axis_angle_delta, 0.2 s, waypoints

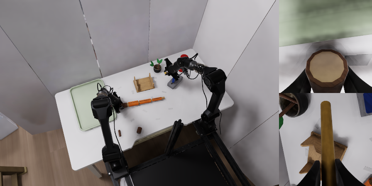R 407 -223 159, 42 20 -88, -89 -11 -45, 15. L 355 140 18, -8 -45 -89, 99 -17 -1, 34. Camera -333 279 1292, 49 -20 -85, -38 -92 -1

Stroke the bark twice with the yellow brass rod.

right position: 1.0 -2.2 1.0; rotation: 0.48 0.43 -0.76 13.0; gripper: 0.0
left position: -0.2 -0.2 0.0; rotation: 0.05 0.33 -0.94 0.9; gripper: 2.3
